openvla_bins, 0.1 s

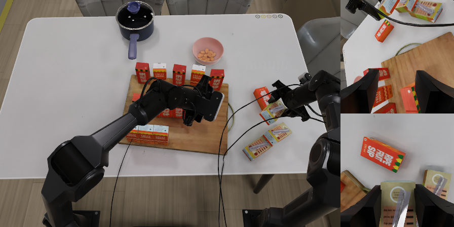R 374 -23 852, -16 24 96, 61 78 -9, 43. L 122 -32 766, 60 7 80, -37 91 20, 54. Camera 863, 0 -43 -90

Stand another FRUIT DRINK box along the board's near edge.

109 131 134 125 116 128 116 143 140 129 154 129 150 172
